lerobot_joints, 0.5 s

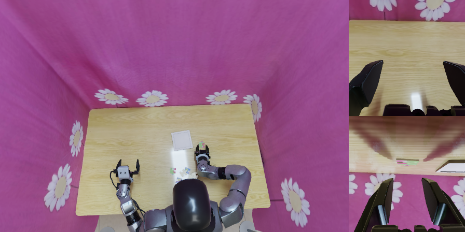R joints -65 -41 96 -3 -91 27 72, 332 -115 34, 82 -16 -55, 17 99 -4, 37. L joints 7 23 33 -26 -25 32 -27, 271 278 99, 94 -9 -31, -9 -100 2, 82. Camera 53 55 1151, 39 -3 -92, -9 -100 -1
{"right_j1.pos": -64.9, "right_j2.pos": -41.4, "right_j3.pos": 96.2, "right_j4.pos": -3.4, "right_j5.pos": -90.8, "right_j6.pos": 27.2, "right_j7.pos": 71.6, "right_grip.pos": 45, "left_j1.pos": 6.6, "left_j2.pos": 23.4, "left_j3.pos": 33.1, "left_j4.pos": -26.4, "left_j5.pos": -24.5, "left_j6.pos": 32.5, "left_j7.pos": -27.1, "left_grip.pos": 100}

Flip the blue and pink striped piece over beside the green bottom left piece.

{"right_j1.pos": -66.3, "right_j2.pos": -43.1, "right_j3.pos": 95.3, "right_j4.pos": -6.0, "right_j5.pos": -89.5, "right_j6.pos": 26.5, "right_j7.pos": 71.9, "right_grip.pos": 44, "left_j1.pos": 6.6, "left_j2.pos": 23.4, "left_j3.pos": 33.1, "left_j4.pos": -26.4, "left_j5.pos": -24.5, "left_j6.pos": 32.5, "left_j7.pos": -27.1, "left_grip.pos": 100}
